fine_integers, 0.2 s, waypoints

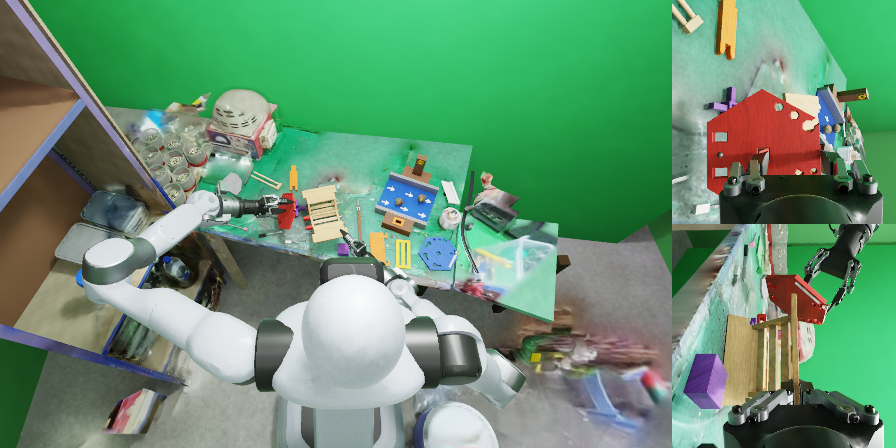R 467 -12 95, 79 61 0, 0 0 100, 6. L 547 171 139, 30 -81 -50, 5 -51 86, 58. Camera -128 30 1247, 48 -2 -88, -2 -100 1
46717,-1223,9535,8241,16746,16678,596,54666,17127,13863,20908,2317,2944,5756

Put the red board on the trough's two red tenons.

46718,-1225,9535,8240,16738,16670,0,53770,16816,13599,19393,2576,2904,4410
